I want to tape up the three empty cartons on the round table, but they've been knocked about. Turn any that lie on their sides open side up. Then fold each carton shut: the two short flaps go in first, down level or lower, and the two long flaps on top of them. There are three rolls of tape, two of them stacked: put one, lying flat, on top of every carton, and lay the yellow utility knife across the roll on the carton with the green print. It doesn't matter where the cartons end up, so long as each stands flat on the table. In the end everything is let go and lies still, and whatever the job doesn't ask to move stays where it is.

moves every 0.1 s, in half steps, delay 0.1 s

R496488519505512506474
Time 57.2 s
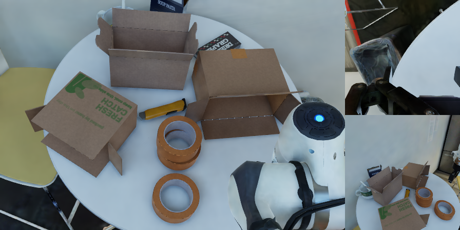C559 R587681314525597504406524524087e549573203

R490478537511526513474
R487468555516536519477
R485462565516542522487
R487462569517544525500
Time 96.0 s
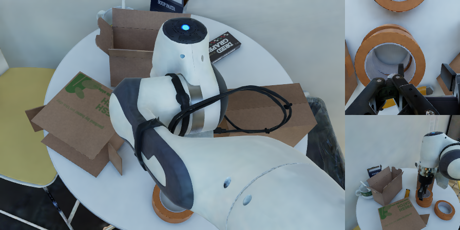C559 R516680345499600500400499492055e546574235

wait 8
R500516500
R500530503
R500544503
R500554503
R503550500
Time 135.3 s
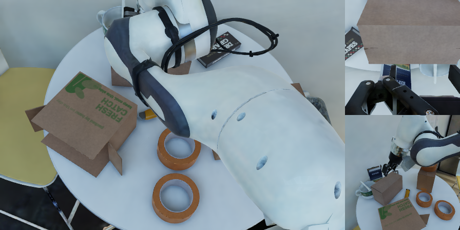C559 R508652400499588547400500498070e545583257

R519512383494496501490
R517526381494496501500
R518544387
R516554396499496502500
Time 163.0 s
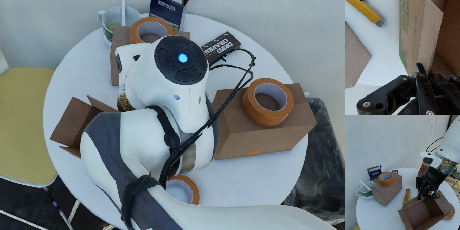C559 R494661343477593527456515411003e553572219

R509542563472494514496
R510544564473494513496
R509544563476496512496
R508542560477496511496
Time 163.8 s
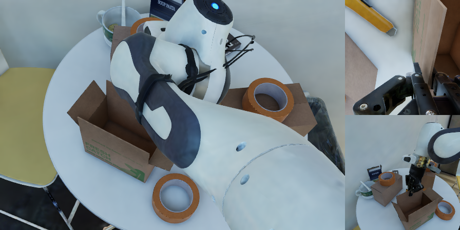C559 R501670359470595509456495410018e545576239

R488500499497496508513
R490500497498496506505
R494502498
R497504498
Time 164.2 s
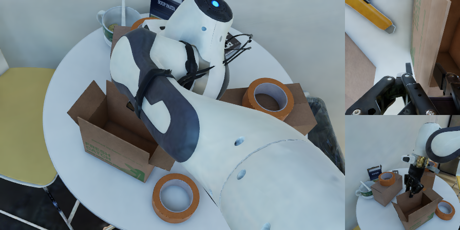C559 R499669359468594508458493410035e544576241

R498504499
R497502500
hold
hold
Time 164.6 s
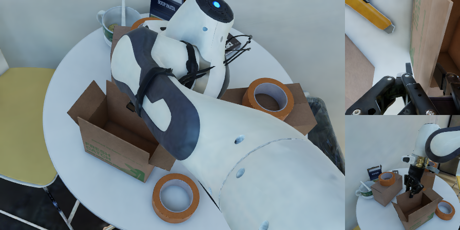C559 R499670359467594507458493409035e544576241

hold
R502466501
R502434504
R500416503498510499540
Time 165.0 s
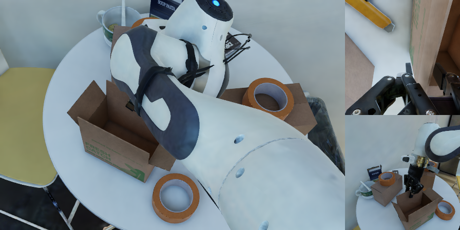C559 R499668359467594507459493409035e544576241

R500410500495520496540
R498426493493532493540
R495442489493540490540
R492456487491544489532
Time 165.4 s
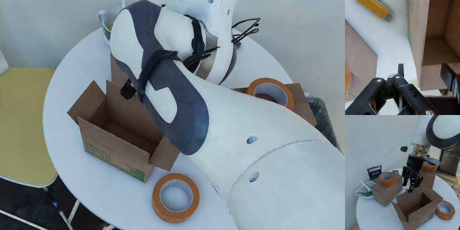C559 R497656361467594508451490413060e544576240

R489460485491546489523
R491460486491548489515
R491460486491548489506
R497470488493536490500
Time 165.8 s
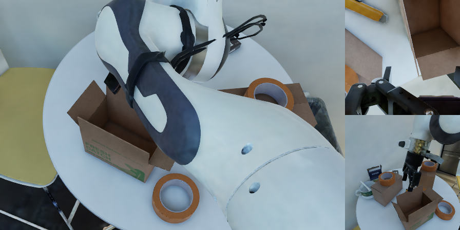C559 R494651360471595510434488426087e544575238

R503480490497522490500
R509490491499512492500
R513494492500508493500
R513496492500506493500
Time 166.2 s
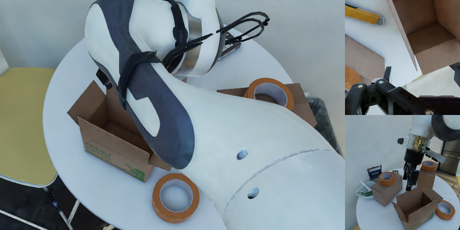C559 R492648359473596510427487433087e544575238

R512496494500506493500
R509496491501504496500
R505496494
R505498494
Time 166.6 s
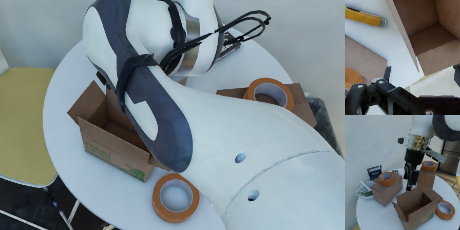C559 R493648359476596511425489435087e544575238

R506500495
R505504496
R502504497
R500504497
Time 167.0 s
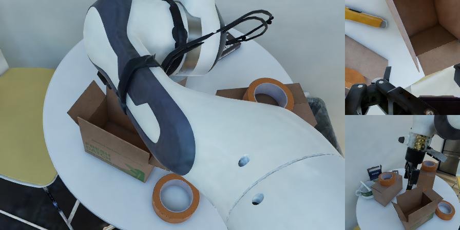C559 R494647359476597511424489435087e544575237

hold
hold
hold
hold
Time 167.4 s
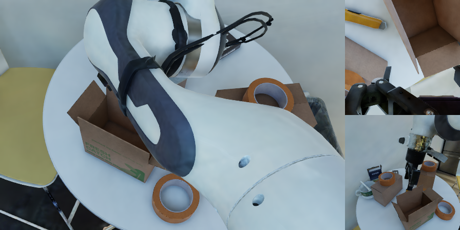C559 R494648358476597510425489435087e544575237

hold
R490506500497516498500
R480510500491530496500
R470514498488542493500
R464518499486548492500
R463520500483550490500
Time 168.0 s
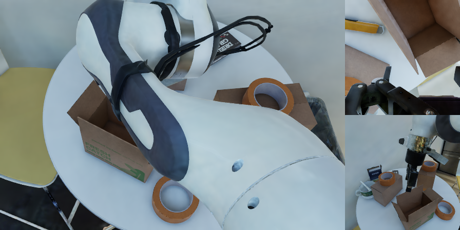C559 R492648357479597510416487447087e544575237

R462522505481550491500
R463520507481552491500
R462518512480552490500
R460518511481552489500
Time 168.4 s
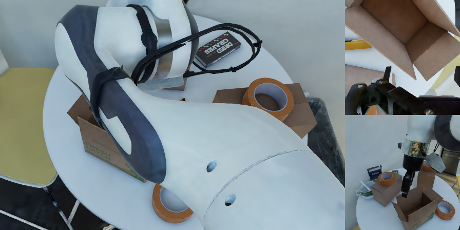C559 R487651355484598507405487471087e541576239

R460518511481552489500
R457518511481552489500
R457518511481552489500
R459518512481552489500
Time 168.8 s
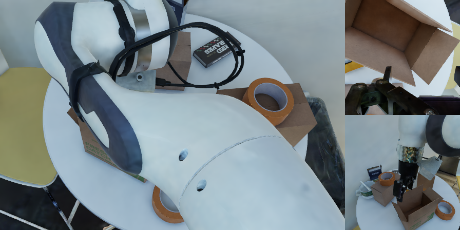C559 R482654354489599501401489502087e537578243

R459520512481552489500
R459520509481552489500
R457520508481552489500
R460542508484544491500
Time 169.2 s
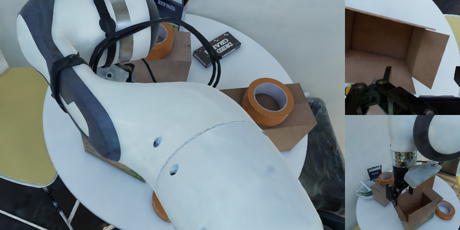C559 R478656353492600496403493525087e534580247

R463566507486538492500
R476588502489524495500
R486600499492514497500
R489582502496508499500
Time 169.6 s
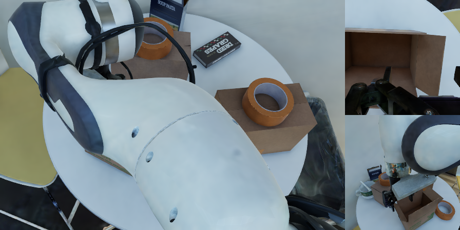C559 R475664353496599491409500541087e531583251

R511544491499506502500
R530508482
R550482475
R566470467
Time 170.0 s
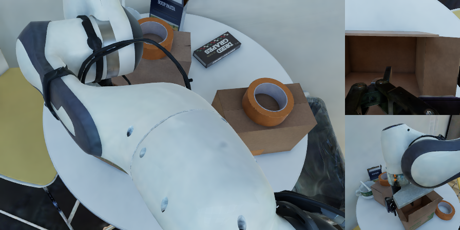C559 R478671351496599489410502543087e531583251

R576486464
R580508462
R569538466
R556558471
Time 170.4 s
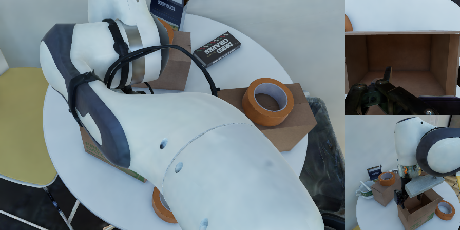C559 R488669347495599489411501545087e536579246

R540570479
R529572484
R528510488508496499500
R531446488514496495500
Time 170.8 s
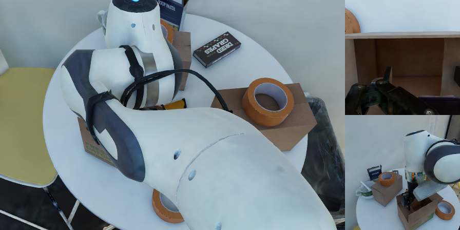C559 R494678344496599489411501545087e539577243

R535390489519496494500
R535362483522498494500
R525396476515500496500
R514442478507502498500
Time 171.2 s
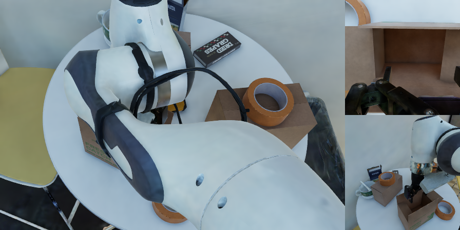C559 R499665344499600499410499543087e543575236

R506484482
R503506490
R499512494
R497508498
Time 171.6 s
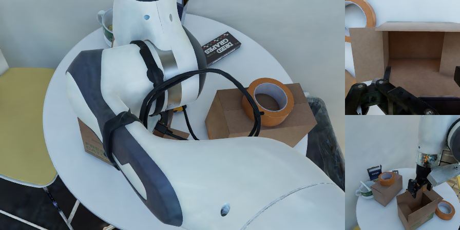C559 R500659342499600501410498543087e546573231

R496504499
R496502502
hold
R501500506
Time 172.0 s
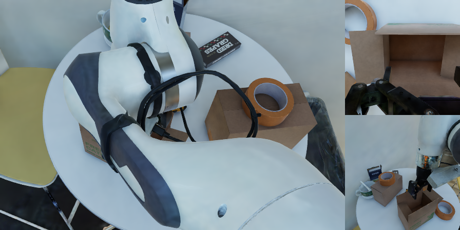C559 R500660341500600501410499544087e546574231

R501498506
R501496506
R501496506
R501496506
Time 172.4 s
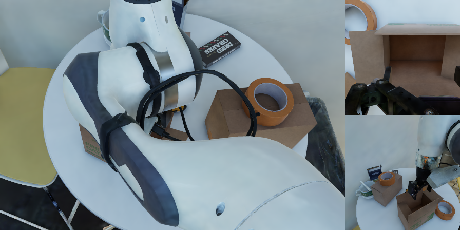C559 R500660341500600500410500544087e546574231

hold
hold
hold
hold
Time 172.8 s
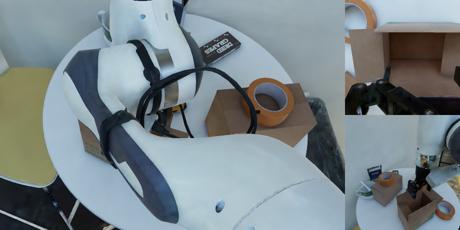C559 R500660342500600500410500544087e546574232

hold
R525496486506500509500
R552492473510500520500
R562490466514498525500
R574486453517498535500
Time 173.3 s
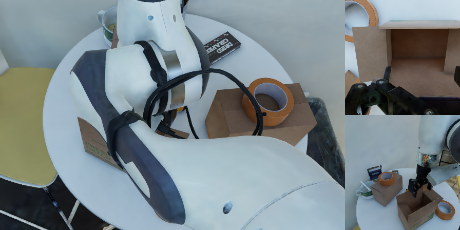C559 R503660342498600502411498545087e548573230

R575484441518498540500
R567488442519498539500
R562506441519496539500
R556526444520496537500
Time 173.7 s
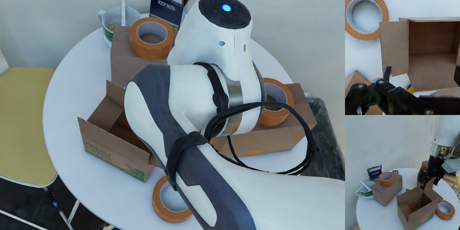C559 R516658337485599507412483544087e557572219

R531558458516498529500
R510580470513498519500
R491574481511500513500
R470566498509500509500
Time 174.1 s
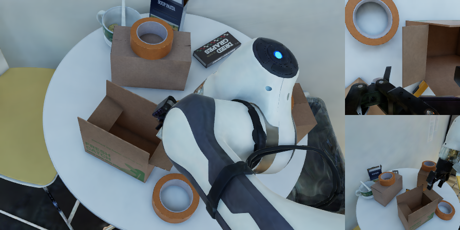C559 R522667332474596512414471542087e562573212

R453558513509500509500
R446538523507500507500
R447526526506500505500
R462488522506500505500
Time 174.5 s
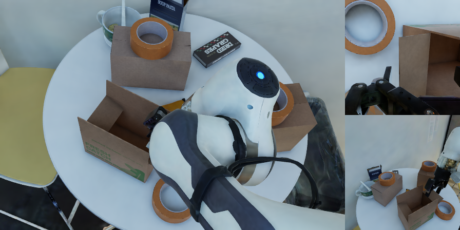C559 R517673333472595512414470542087e561573215

R474452518506500505500
R473440520503502500500
R469444515496504492500
R458458517493504483500
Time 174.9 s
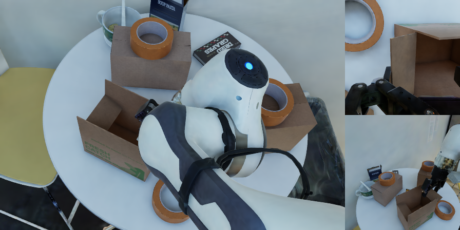C559 R512669336473595513414470540087e559572217

R450476525489504475500
R441500534487504471500
R435520542486504468500
R437540546485502469500
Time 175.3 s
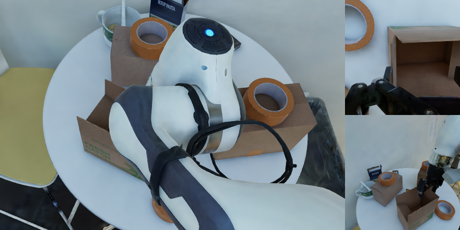C559 R505664337483598508411481542087e554572222

R441552544486502472500
R456560537489502477500
R468562531493504483500
R483560520497504490500
